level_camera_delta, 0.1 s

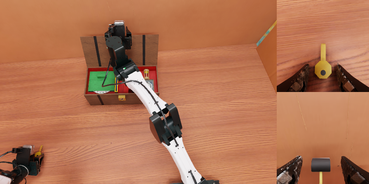R -92 615 601, -3 7 100, 100 1 3, 59. L -480 894 99, 6 76 64, 100 -1 -8, 48. Camera 909, -1 90 43, 100 1 0

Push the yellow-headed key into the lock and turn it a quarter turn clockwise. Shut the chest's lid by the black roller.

R499499499500500500457 L500500500500500500457
